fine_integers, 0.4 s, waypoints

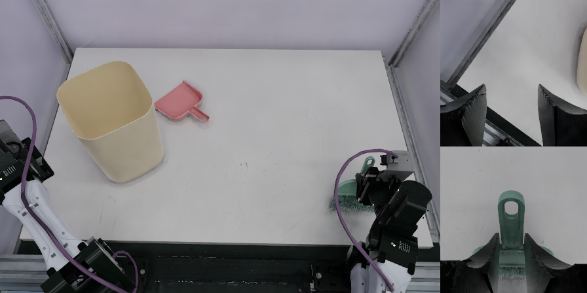R 222 -336 136, 94 0 -33, -2 -100 -4, 24. L 191 482 176, 55 42 -72, 61 -79 1, 55. Camera -173 12 956, 50 2 -87, 2 -100 -1
22198,-33611,13604,-25421,666,-18025,2388,19133,48226,17644,-25630,-8854,-10426,5530

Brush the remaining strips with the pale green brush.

22229,-33693,18552,-24952,59,-19003,0,19124,48165,17627,-25621,-8869,-10334,5516
